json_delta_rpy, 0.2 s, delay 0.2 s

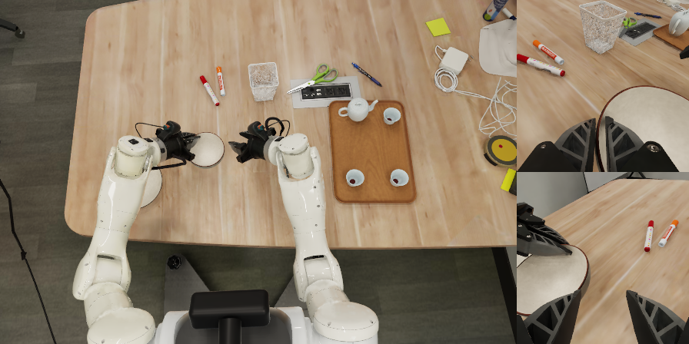R 559 0 151, 49 65 -58, 70 -69 -18, 41. L 588 134 121, 51 -59 -63, -68 -73 13, 9. Camera 32 -44 1266, 36 -1 -93, -4 -100 0

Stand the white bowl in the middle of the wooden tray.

{"right": {"position": {"x": 2.2, "y": 1.1, "z": 0.3}, "rotation": {"roll": -0.1, "pitch": -0.1, "yaw": -0.1}, "grip": 0.44}, "left": {"position": {"x": 2.0, "y": -5.0, "z": 0.3}, "grip": 0.00}}
